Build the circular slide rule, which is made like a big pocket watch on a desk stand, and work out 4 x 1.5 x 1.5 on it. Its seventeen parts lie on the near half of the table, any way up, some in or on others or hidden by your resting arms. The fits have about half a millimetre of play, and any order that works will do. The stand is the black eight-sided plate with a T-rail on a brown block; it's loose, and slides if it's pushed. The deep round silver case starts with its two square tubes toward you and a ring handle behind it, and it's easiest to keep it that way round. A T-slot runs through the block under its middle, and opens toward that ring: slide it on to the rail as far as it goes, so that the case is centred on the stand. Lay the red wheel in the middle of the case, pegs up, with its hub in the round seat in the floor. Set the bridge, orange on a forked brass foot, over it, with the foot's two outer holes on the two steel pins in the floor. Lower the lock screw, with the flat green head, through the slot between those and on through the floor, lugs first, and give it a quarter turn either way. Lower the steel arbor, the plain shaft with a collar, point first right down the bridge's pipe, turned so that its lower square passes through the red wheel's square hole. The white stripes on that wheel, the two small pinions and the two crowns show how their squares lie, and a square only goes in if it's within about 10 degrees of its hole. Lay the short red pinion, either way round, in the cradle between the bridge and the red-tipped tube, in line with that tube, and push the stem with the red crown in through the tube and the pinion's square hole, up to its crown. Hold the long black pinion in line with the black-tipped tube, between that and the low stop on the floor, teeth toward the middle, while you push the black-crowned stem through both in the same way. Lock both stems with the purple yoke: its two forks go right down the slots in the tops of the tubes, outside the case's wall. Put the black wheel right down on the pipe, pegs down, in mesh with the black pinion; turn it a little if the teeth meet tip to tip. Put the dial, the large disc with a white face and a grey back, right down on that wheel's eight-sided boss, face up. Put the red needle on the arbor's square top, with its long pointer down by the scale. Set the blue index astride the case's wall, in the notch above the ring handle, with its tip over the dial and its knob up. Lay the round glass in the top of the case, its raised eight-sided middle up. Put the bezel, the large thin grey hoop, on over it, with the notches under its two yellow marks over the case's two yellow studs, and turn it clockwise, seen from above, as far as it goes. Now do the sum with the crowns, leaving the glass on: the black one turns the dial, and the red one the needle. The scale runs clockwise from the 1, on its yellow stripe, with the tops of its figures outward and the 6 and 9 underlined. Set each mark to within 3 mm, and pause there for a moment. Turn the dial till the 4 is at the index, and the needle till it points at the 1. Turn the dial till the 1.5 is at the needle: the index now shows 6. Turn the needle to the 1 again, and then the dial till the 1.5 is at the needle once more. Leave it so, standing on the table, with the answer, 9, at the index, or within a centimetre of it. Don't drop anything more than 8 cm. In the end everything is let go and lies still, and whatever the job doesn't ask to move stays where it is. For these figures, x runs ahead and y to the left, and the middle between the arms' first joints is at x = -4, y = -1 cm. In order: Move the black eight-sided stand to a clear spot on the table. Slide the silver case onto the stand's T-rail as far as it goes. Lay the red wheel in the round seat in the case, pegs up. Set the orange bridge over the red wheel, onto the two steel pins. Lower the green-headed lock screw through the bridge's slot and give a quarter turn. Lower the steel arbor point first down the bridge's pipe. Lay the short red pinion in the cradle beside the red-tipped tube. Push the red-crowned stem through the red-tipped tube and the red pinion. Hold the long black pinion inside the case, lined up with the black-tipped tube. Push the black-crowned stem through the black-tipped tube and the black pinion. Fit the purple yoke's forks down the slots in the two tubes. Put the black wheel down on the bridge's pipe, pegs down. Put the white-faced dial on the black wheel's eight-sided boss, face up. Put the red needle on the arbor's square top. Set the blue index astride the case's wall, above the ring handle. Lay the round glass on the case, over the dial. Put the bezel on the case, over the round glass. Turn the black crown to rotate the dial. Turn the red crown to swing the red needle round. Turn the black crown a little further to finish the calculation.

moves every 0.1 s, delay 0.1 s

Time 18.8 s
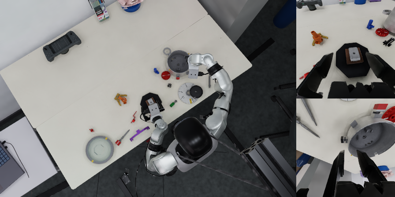C579 R554834368501597526400500506027e582791324 L497850311472550582595503531081e497834235

R496499500 L492488490509522497500
R496499500 L492487491509522496500
R498499500 L491486492509522497500
L489485492510522497500
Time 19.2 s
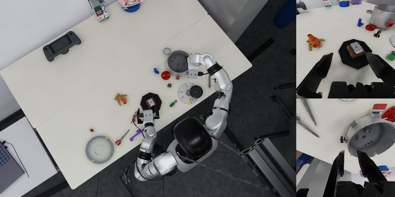C579 R553834368501597526400500505027e581790324 L495850306498547588600498503081e487826224

Re500493500 L486487491510521498500
Re500493500 L484486491510521499500
R502501500 L483486491509521500500
R500502499 L483487490509521501500
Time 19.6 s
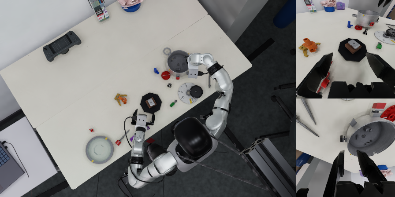C579 R553834368501597526400500505027e582789324 L492848301525540588597494475081e482819218

L482488489509521501500
L482489489509521501500
L484490494507513501500
L485491494506511501500
